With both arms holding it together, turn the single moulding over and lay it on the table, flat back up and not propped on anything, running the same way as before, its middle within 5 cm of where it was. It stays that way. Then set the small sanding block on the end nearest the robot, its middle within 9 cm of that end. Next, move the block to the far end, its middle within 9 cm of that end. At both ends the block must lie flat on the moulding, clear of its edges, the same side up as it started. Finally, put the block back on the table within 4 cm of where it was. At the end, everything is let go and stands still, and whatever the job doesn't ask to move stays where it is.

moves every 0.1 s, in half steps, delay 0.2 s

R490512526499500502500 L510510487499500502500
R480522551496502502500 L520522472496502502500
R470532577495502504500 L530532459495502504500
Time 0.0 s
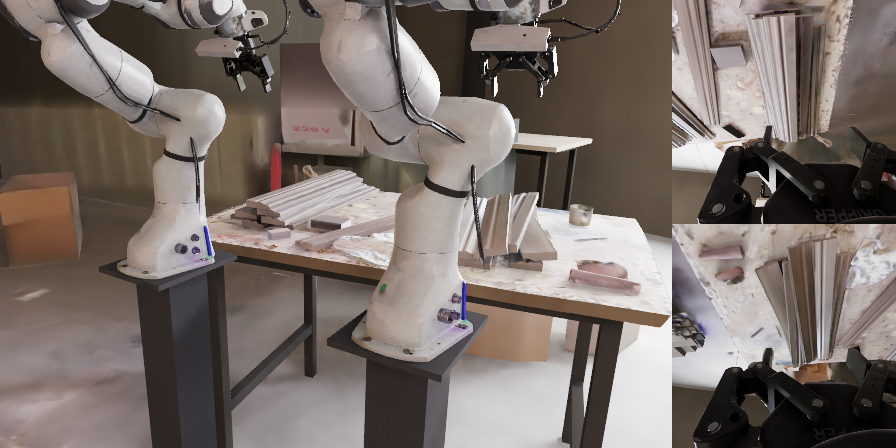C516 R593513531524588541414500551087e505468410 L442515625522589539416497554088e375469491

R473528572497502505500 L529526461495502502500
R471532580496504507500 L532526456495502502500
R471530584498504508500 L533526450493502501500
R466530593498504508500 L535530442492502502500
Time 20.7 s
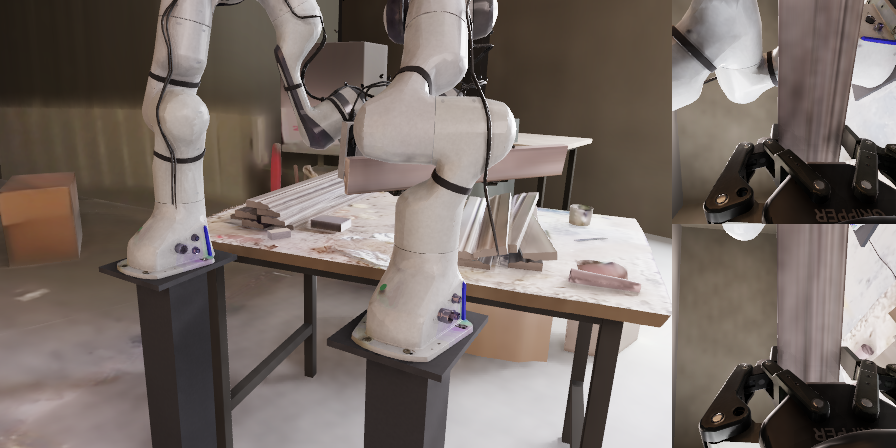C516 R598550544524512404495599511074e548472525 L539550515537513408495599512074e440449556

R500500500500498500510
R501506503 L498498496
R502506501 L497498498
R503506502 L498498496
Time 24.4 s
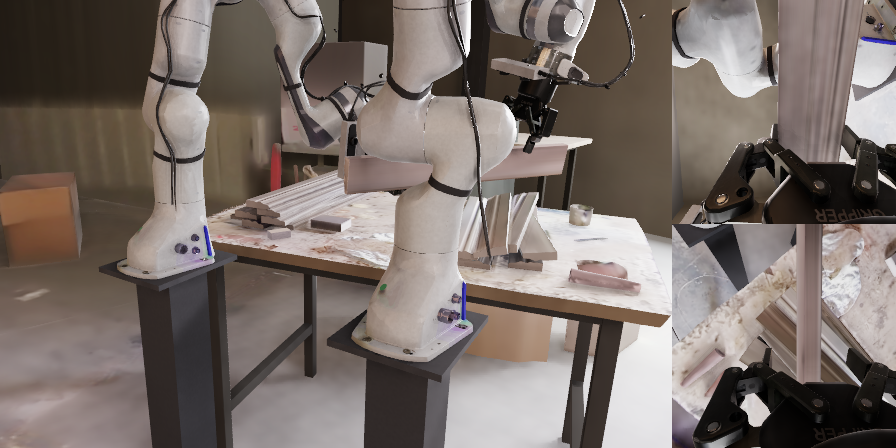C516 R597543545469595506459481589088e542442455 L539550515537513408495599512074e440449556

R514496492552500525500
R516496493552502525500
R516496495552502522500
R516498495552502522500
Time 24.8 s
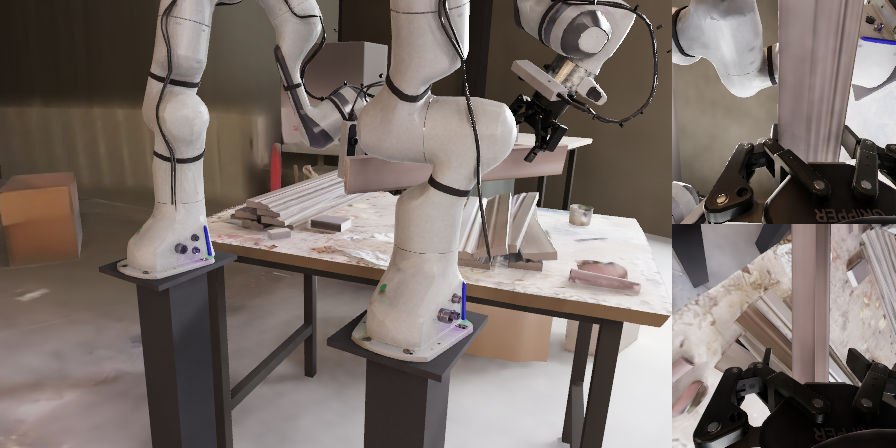C516 R598544543457585530463453581088e542442450 L539550515537513408495599512074e440449556

R515498497551500524500
R516500500551498524500
R522504501549498523500
R528510504547498522500
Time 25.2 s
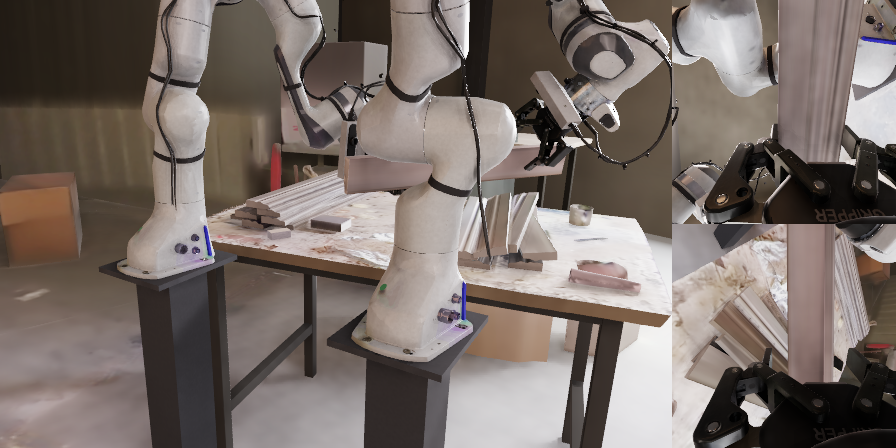C516 R597545540448568551471429565088e545443448 L539550515537513408495599512074e440449556

R529516505546498524500
R532520504545498523500
R538524506544496520500
R544528507543496517500
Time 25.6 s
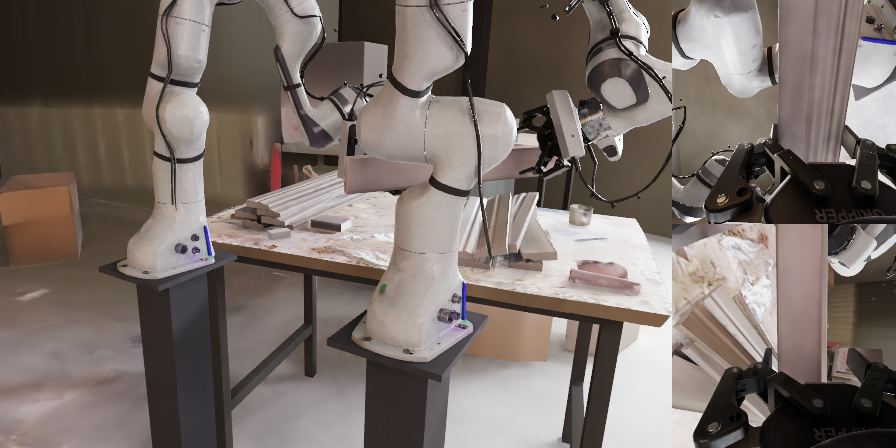C516 R596544539440544567482411542088e550443454 L539550515537513408495599512074e440449556

R546532508543496517500
R547536506543496517500
R546540503543496517500
R543540506545496518500
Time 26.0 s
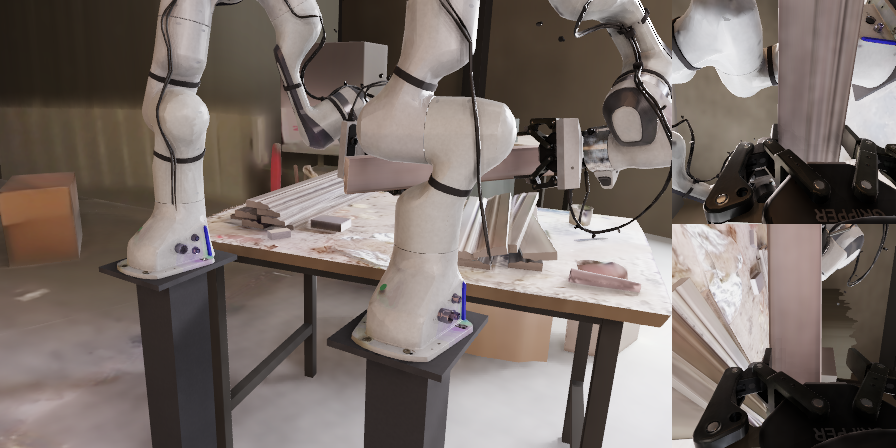C516 R596545539435517574493402517088e561446473 L539550515537513408495599512074e440449556

R540538506546494519500
R533530514533496514500
R529522518518496508500
R522512522508496502500
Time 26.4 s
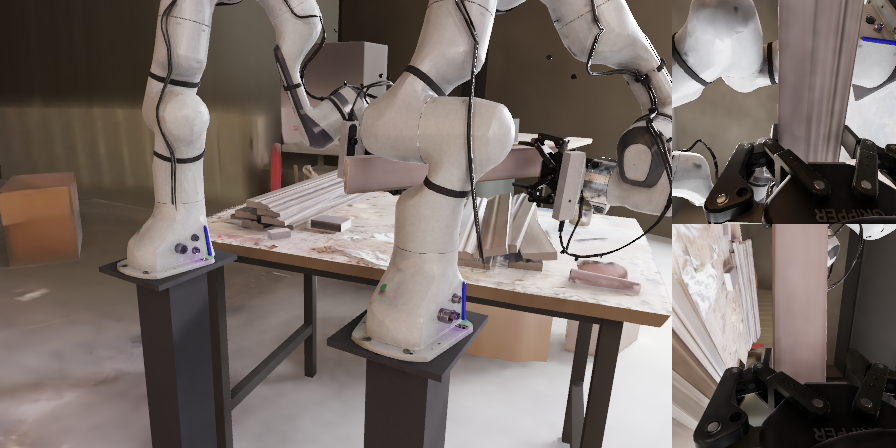C516 R597548539434493575503400494088e575457491 L539550515537513408495599512074e440449556

R521496519
R520490518
R519490520
R514492524
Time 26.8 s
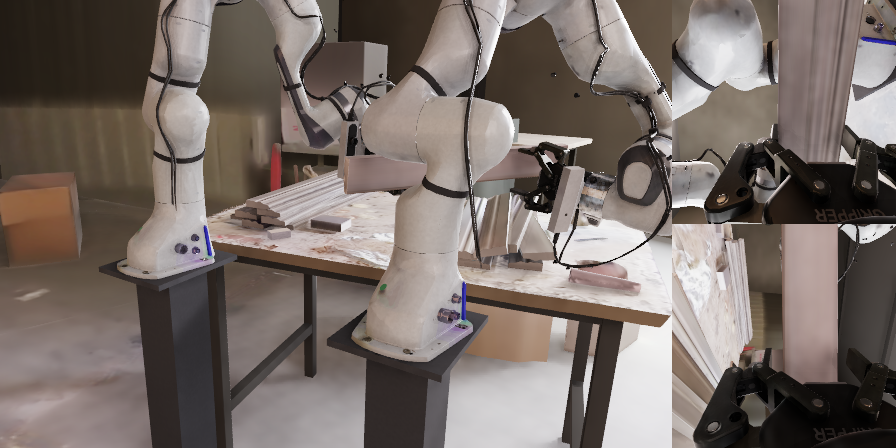C516 R597551541433488574506401489088e581463496 L539550515537513408495599512074e440449556

R512492523
R512492520
R514494515
R516494512
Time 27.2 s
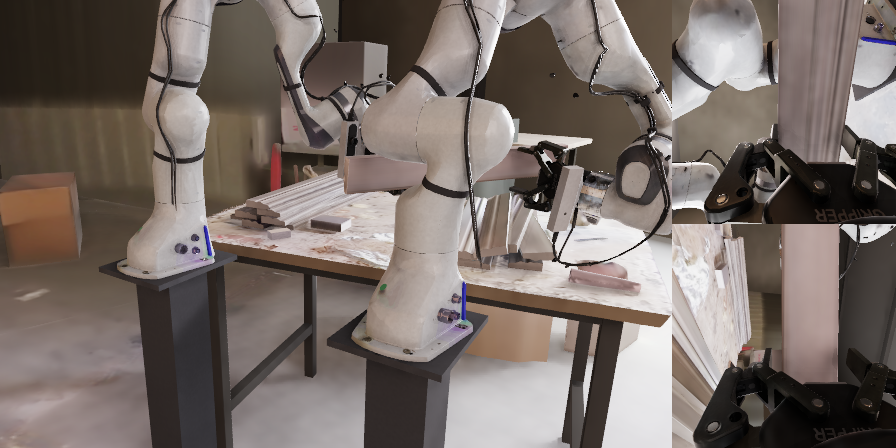C516 R597551543433487573506401488088e581463496 L539550515537513408495599512074e440449556

R517494510
R517494510
R516494509
R512496507
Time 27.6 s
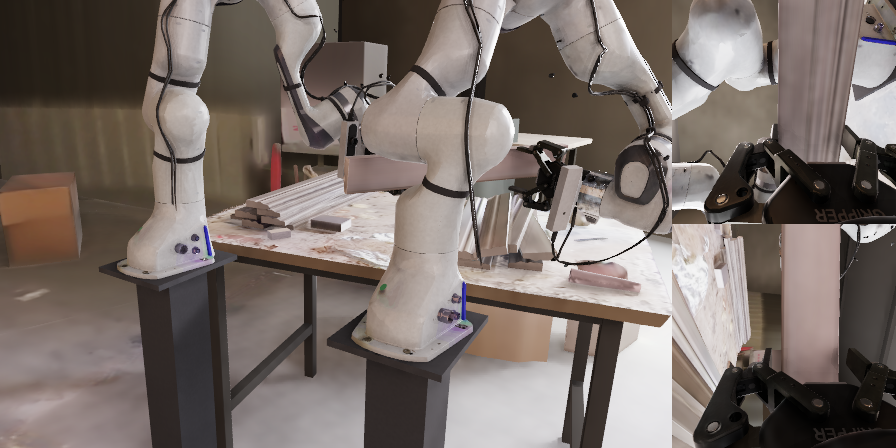C516 R597551544433487573506401488088e580463496 L539550515537513408495599512074e440449556

R507498504
hold
hold
hold
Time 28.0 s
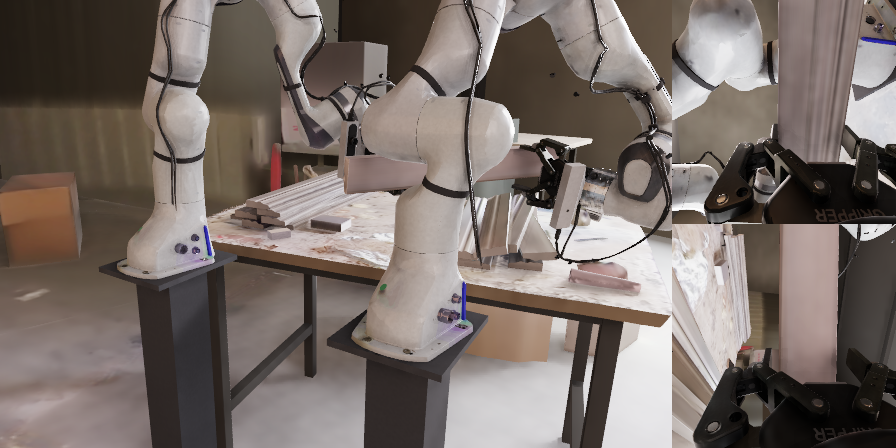C516 R599550545433488573505401488088e580463497 L539550515537513408495599512074e440449556

hold
R496500500
R493500501
R491500504
R492500507
R492500509
R492500509
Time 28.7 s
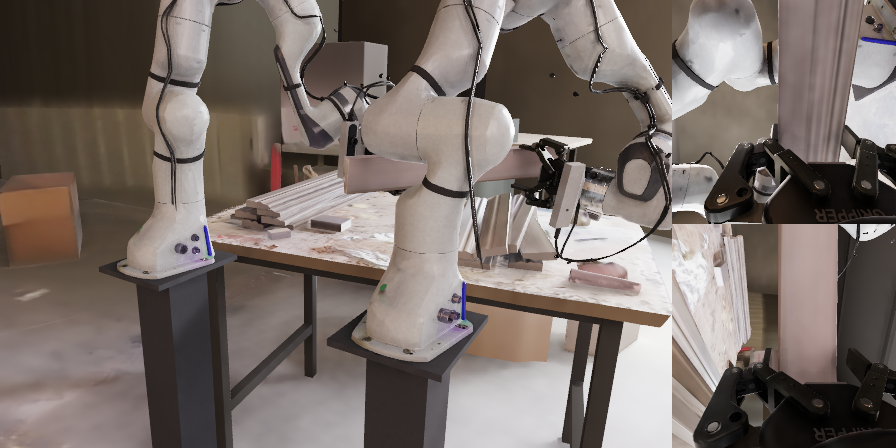C516 R599550545433488573505401488088e580463497 L539550515537513408495599512074e440449556

R492500509
R492500509
R491500511
R490500513
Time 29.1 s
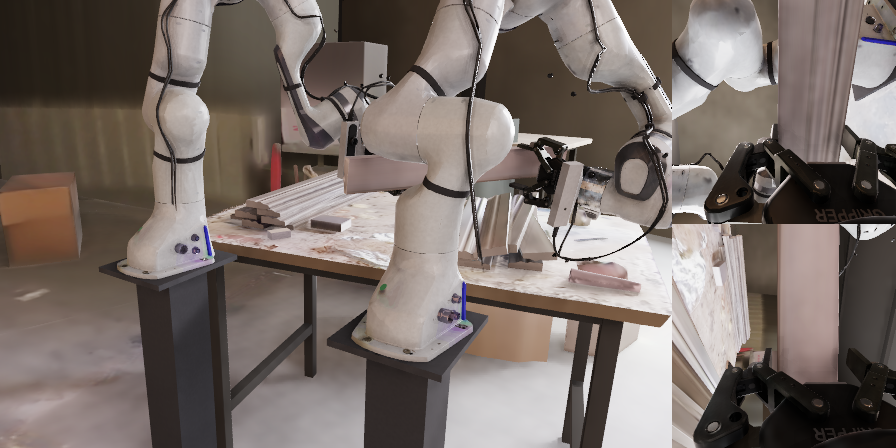C516 R598549547432487573506401488088e580463497 L539550515537513408495599512074e440449556

R489500515
R487500515
R489500512
R492502507
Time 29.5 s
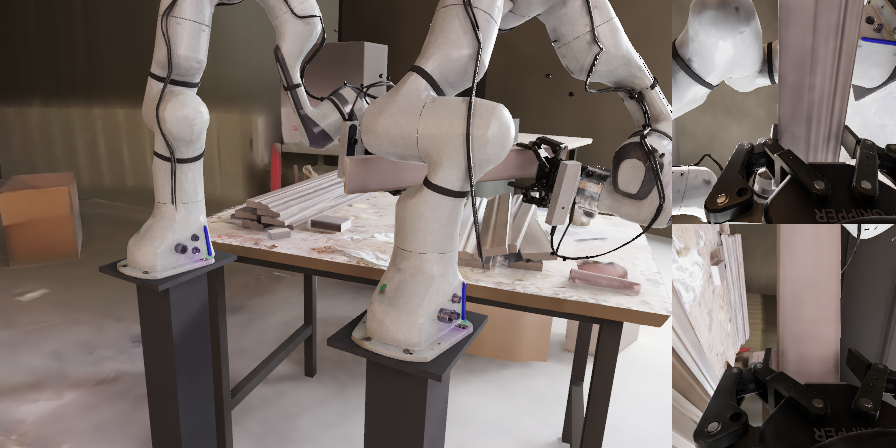C516 R598549548432487572506401488088e579463498 L539550515537513408495599512074e440449556

R494502503
R495502502
R495502502
R495502502
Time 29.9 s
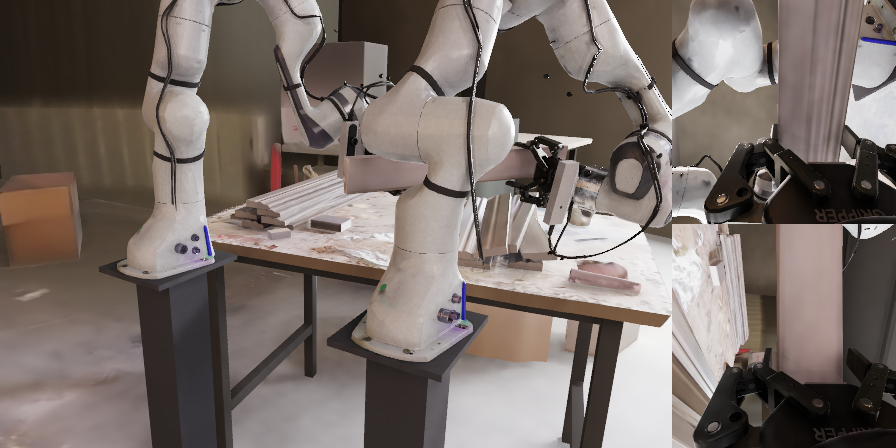C516 R597549549432487572507401488088e579463498 L539550515537513408495599512074e440449556

R495500502
R495498502
R497496501
hold
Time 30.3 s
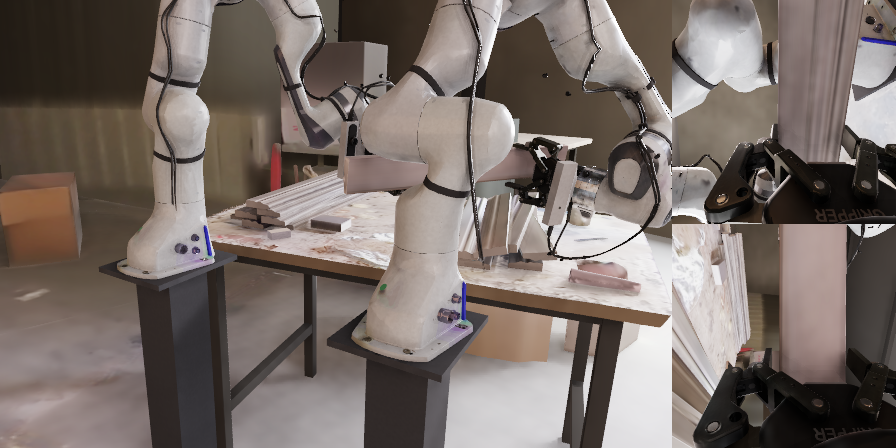C516 R597550550433488573506401489088e579463498 L539550515537513408495599512074e440449556

hold
hold
R504502498
R504502498
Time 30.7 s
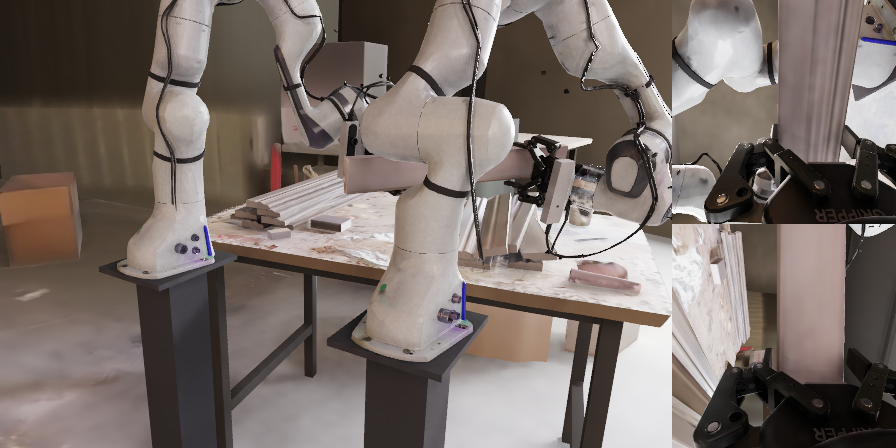C516 R596549550433488573505401488088e578461497 L539550515537513408495599512074e440449556

R504502498
hold
hold
hold
hold
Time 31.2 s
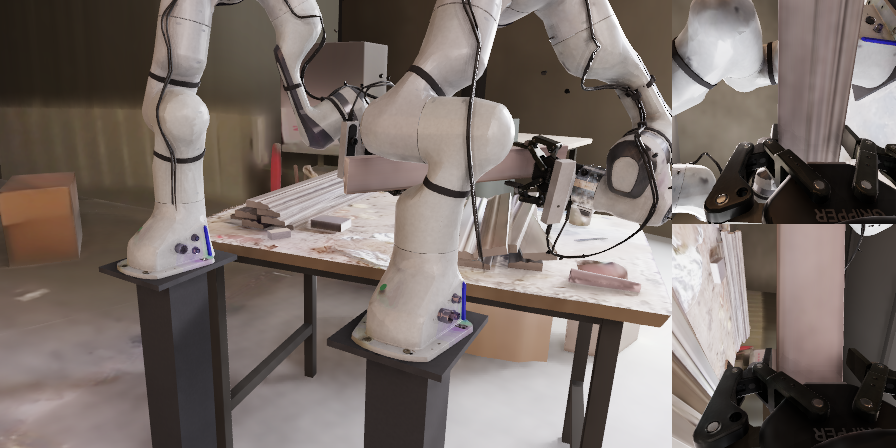C516 R597549550433488574505401488088e578461497 L539550515537513408495599512074e440449556

hold
R500502500500500500460
R500502500500500500460
R500502500500500500460
R500500500500500500460
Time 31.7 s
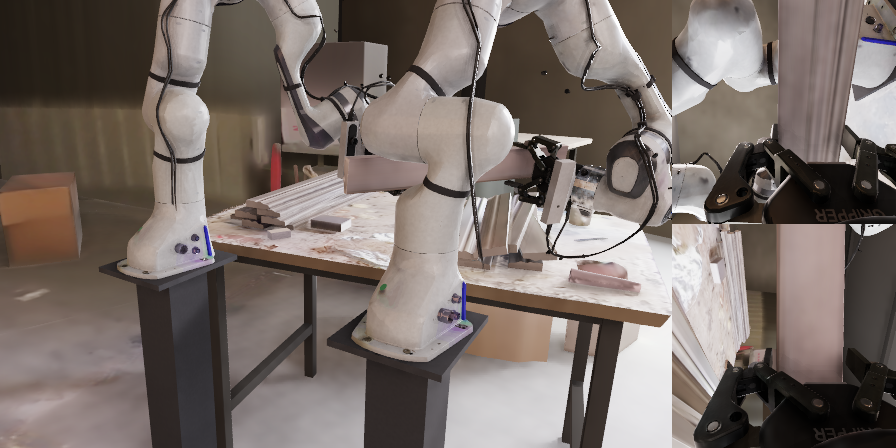C516 R597549550433488574505401488080e578461497 L539550515537513408495599512075e440449556

R500500500500500500460
R500500500500500500460
hold
hold
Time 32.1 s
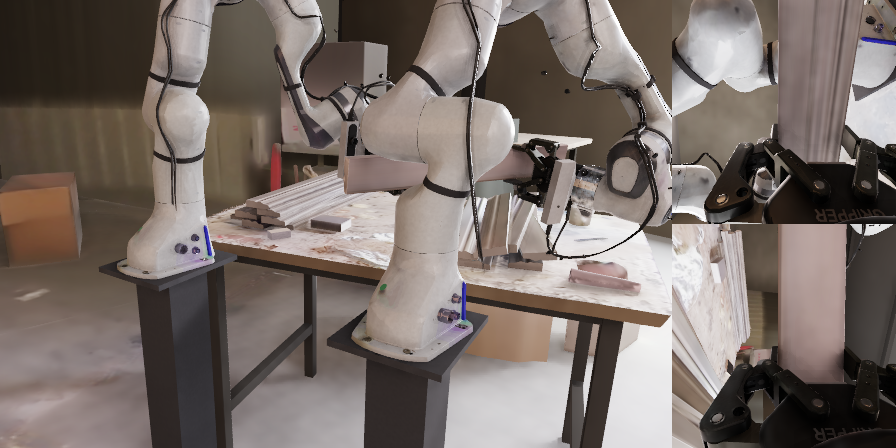C516 R597549550433488574505401489074e578461497 L539550515537513408495599512075e440449556

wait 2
R490500526498500499490 L489498528498500499490
R479498553497502498490 L479496557496500500490
R476498558 L475496564
R469496572493502496490 L467494578492502498490
R467492575491502495490 L464492581491502495490
R465488579490504494490 L463492585490504494490
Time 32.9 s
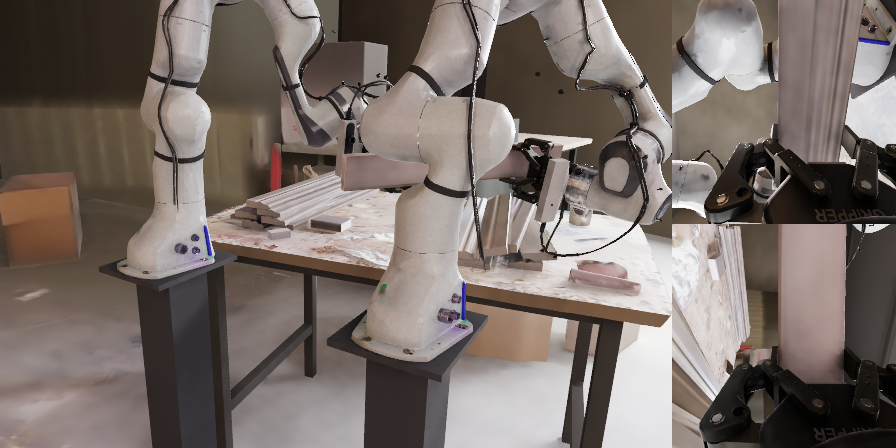C516 R595550556434488574506401489074e576461498 L537550521537512408494599511075e439449558

R465486582491504492490 L462490589490504494490
R464486583491506492490 L461492590491504492490
R464488581491506492490 L462494589492504493490
R464490581492506493490 L460496588492504493490
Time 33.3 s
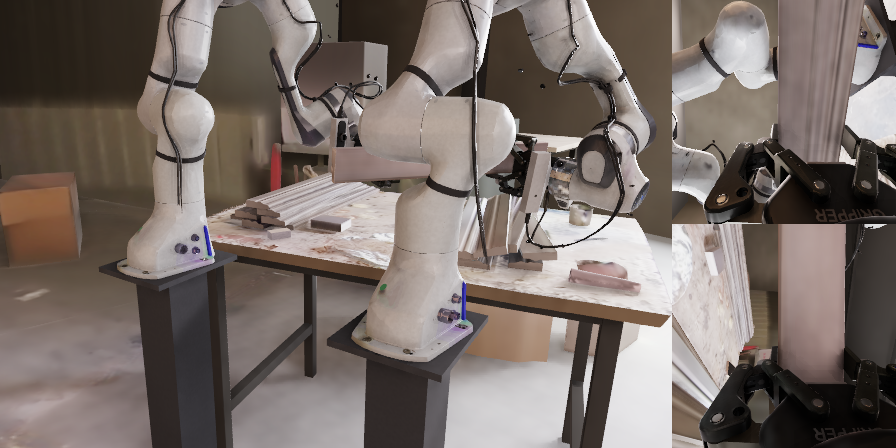C516 R590549568434491574505400493074e571459499 L532548534536508407495600507075e439450563

R464490581492506493490 L461498586492504493490
R466492580491506492490 L462498587492502493490
R466492580491504492490 L462498587491502492490
R467490583491504492490 L464498588491502492490
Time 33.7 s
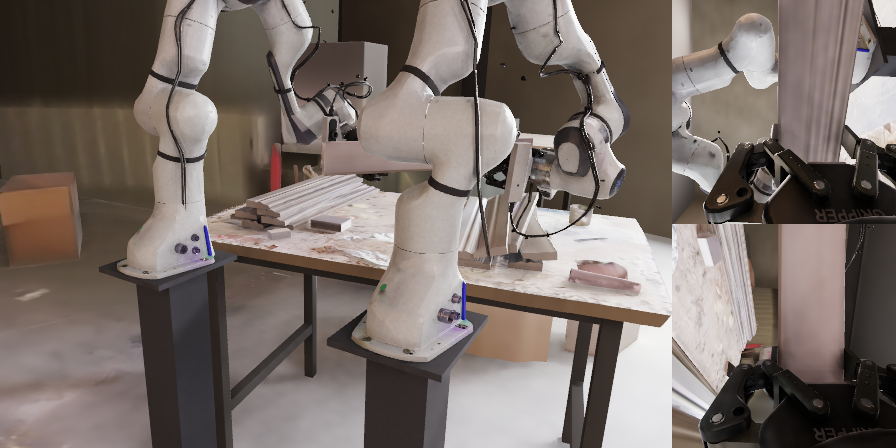C516 R585548581435495576503400497074e566456499 L527547548534504406497600504075e439452569

R467490583491504492490 L466498589491504492490
R468490585491504492490 L468498590492504493490
R469490588493502492490 L468498590492504493490
R469490588493502492490 L468498590492502493490
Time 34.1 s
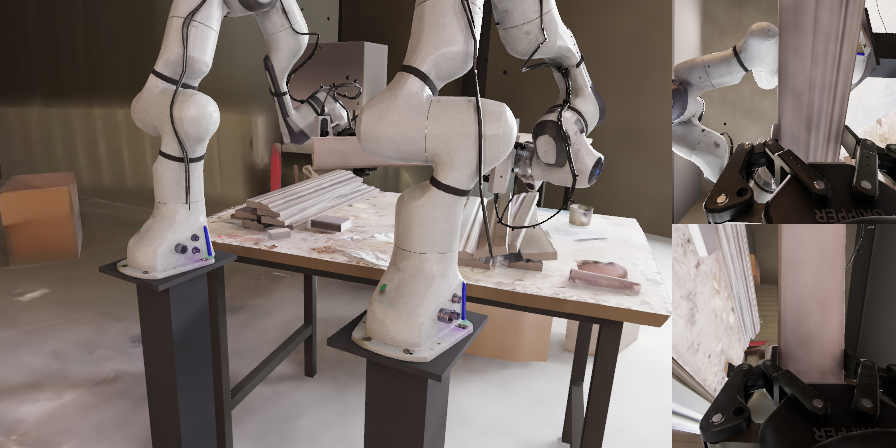C516 R580548593436499577502400501074e562455499 L521546561533500406498600499074e439455576

R469490588492502493490 L468500590492502493490
R469492588491502492490 L468500590491502492490
R469492588491502492490 L469500591491502492490
R470492589491502492490 L468500592491502492490
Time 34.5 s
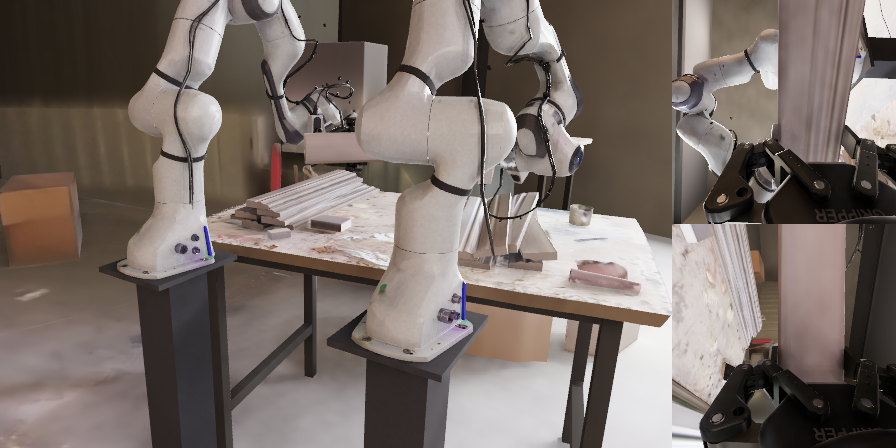C516 R575547606437503578500400504074e559455501 L516545575532496405500600496075e439459583

R469492591492502493490 L468500592492504493490
R470494589492502493490 L468500592491504495490
R480498564494502494490 L481502567495502497490
R491502541 L492506539
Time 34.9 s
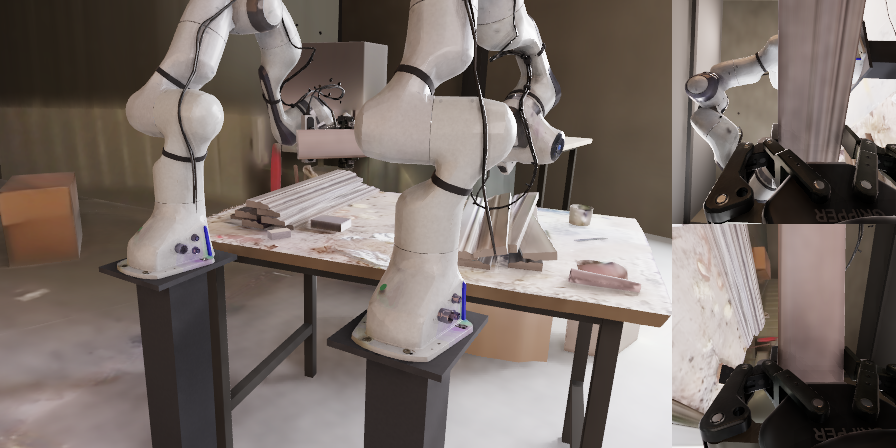C516 R570545618439508579498400508074e555455503 L510544588531491405502600492075e439464590

R498504520 L501508514498500499514
R501506510 L506508501498500499514
R501504507 L505506498500500500514
R501502507 L505506498500500500509
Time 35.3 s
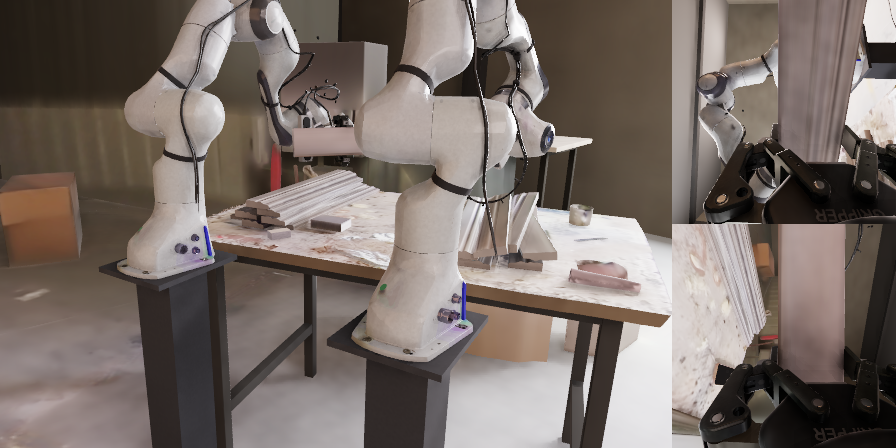C516 R568545624440510579497401510074e554455504 L508543595530489405504599490077e439468595

R498494508 L505510496
R498492508 L505510496
R496492507 L503508495
R498492503 L505508496
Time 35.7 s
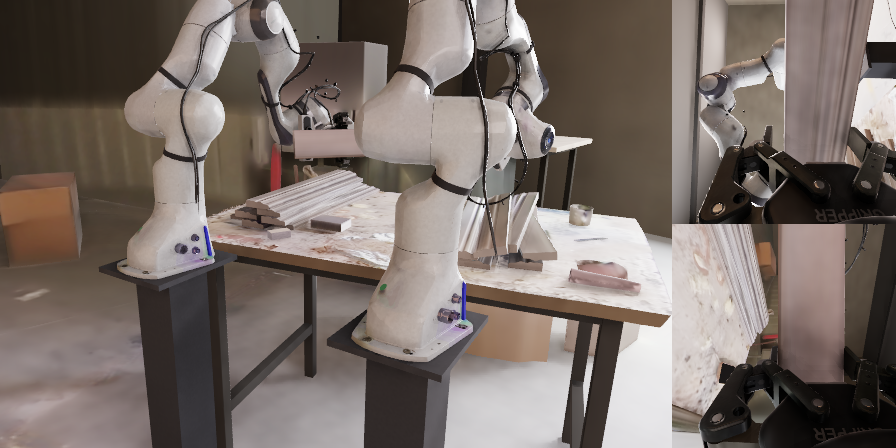C516 R569546624440511579497401512074e554455505 L508543596530489405504599490088e439468595

R497494501 L504506498
R499494497
R499496497
R498498495 L492502530
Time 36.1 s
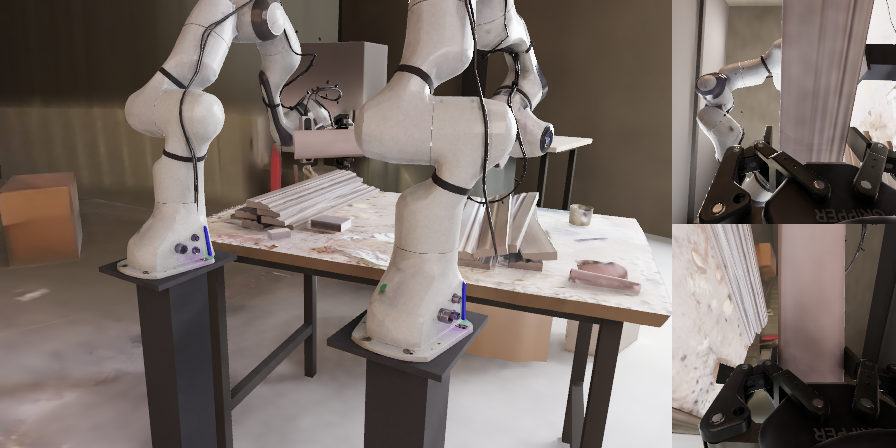C516 R569545625440511579496401511074e554456505 L508544595529489405503599490088e440469595

R498498495 L482506556
R500498496 L480506560
R500498496 L474504559511502504500
R500500496 L471500552525504509500
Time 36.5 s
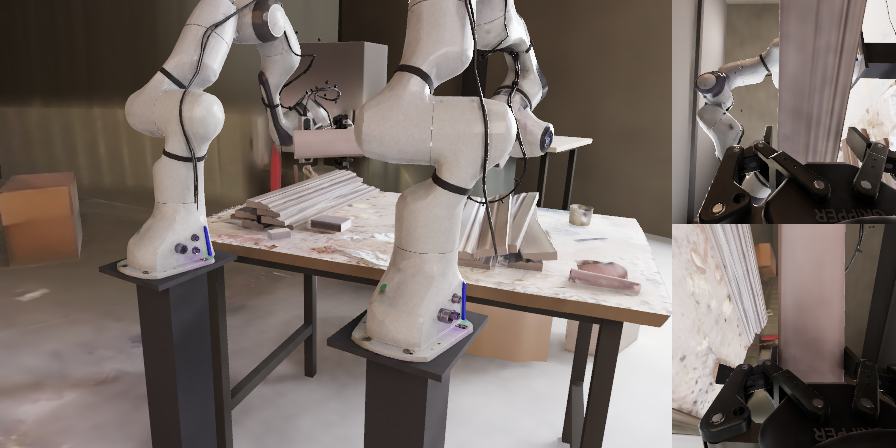C516 R569545625440511579496401511074e554456505 L507545598530490405503600491088e440469595

R500500496 L466492536540508515500
L466484524551510520500
L470478508558508524500
L475474495560506527500
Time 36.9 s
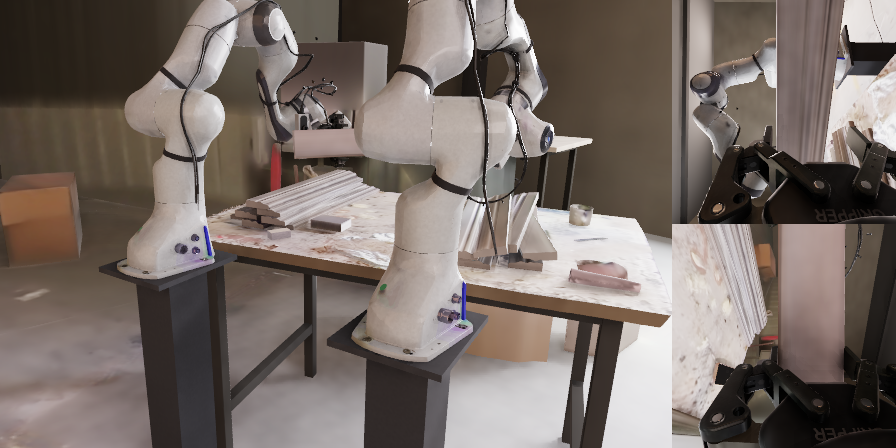C516 R569545625439511579496401511074e554456505 L505546606530499405501600500088e438470596

L476476482560506527500
L474482474559504526500
L471486470559504526500
L468490471558502528500
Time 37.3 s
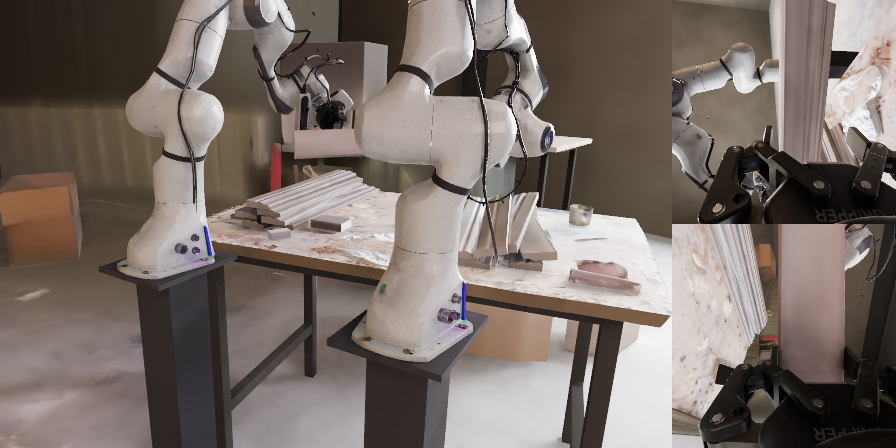C516 R569545625439511579496401511074e554456505 L503542608525528407492596527088e435460587

L467490472558502528500
L466490474557502525500
L466490474557502525500
L468492475559502526500
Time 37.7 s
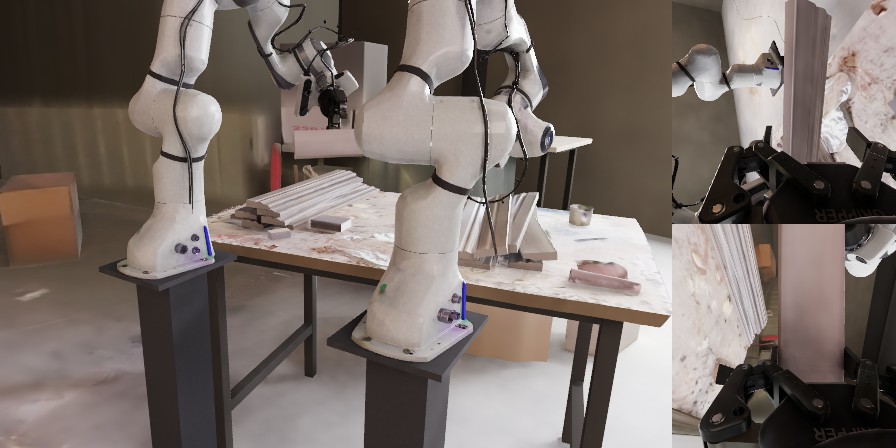C516 R569545625439511579496401511074e554456505 L502540605518554418483584551088e430451573

L468494475559500526500
L471494474560500524500
L471494474560500524500
L472494477560500524500
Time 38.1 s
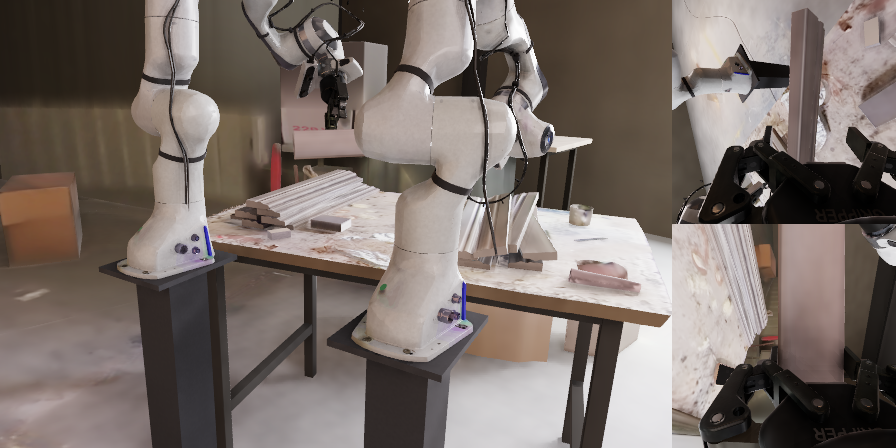C516 R568546625439511579496401511074e554456505 L500538603510574434475566571088e423445561

L471494479561500525500
L473496483562500524500
L473496483562500524500
L475496484561500523500
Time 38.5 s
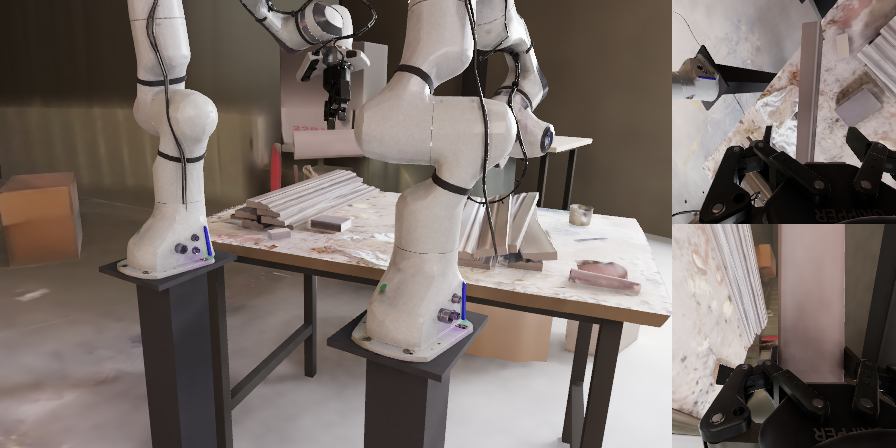C516 R568546625439511579496401511074e554456505 L498537599499589455469543585088e416442550

L474496485562500521500
L477496487562500521500
L476498489563500522500
L478496490563500522500
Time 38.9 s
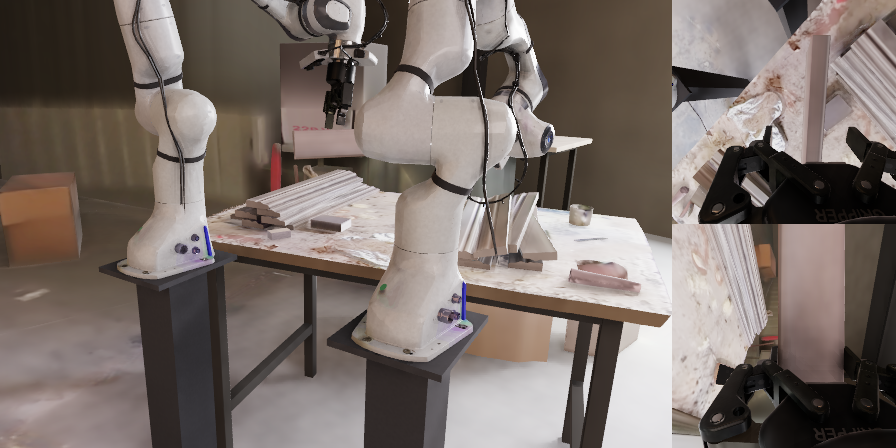C516 R569545625439511579496401511074e554456505 L496537595486597479467516593088e410441542

L480498491563500519500
L483496493563500519500
L482498495563502519500
L483496497563502519500
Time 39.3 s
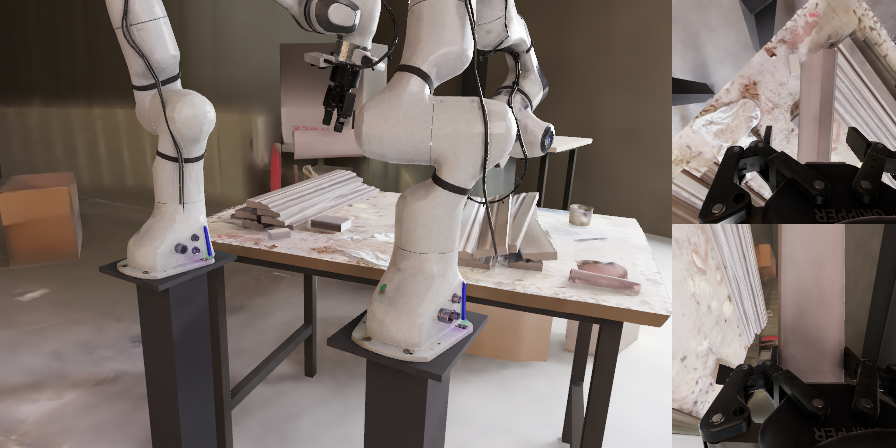C516 R569545625439511579496401511074e554456505 L494538591474596505467486593088e408442536

L481496496563502519500
L480494495563500519500
L481494496562500521500
L486496497562500521500
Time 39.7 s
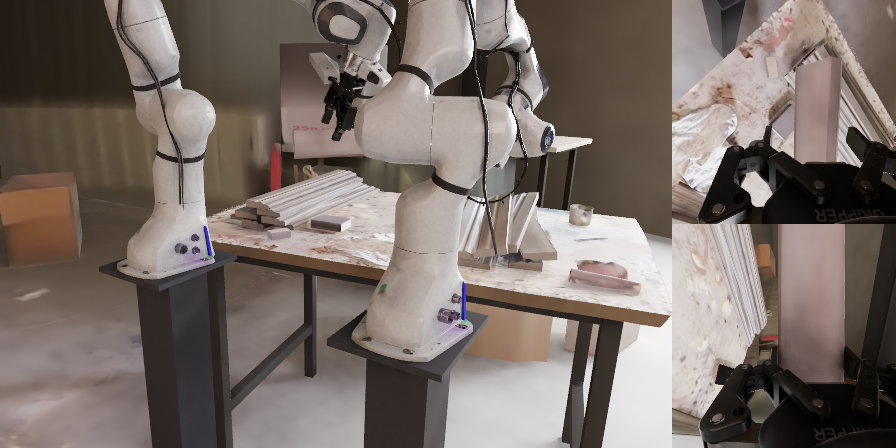C516 R569545625439511579496401511074e554456505 L492539589464588530470459586088e409442532

L490502497560500520500
L495506497559500522500
L498508499557498521500
L501510498557498521500
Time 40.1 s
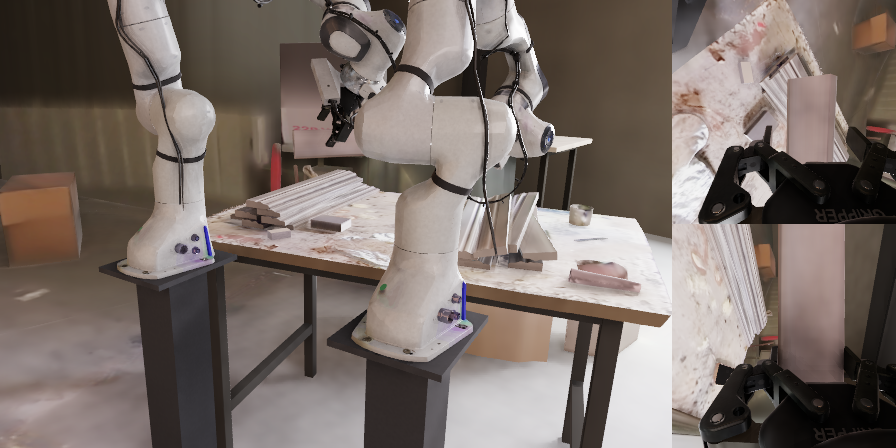C516 R568545624439511579496401511074e554456505 L489539586454572552475434570088e412442531

L507510499558500519500
L513508498556500518500
L515510497556500518500
L516512495555500517500
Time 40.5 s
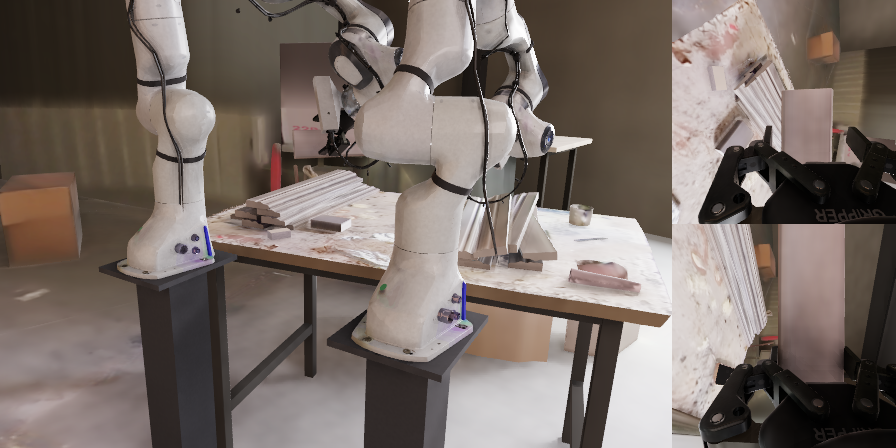C516 R568545624439511579496401511074e554456505 L485541585445549567483414549088e423443537

L518516496555502517500
L518518496556502515500
L519514506541504509500
L521510516524504502500
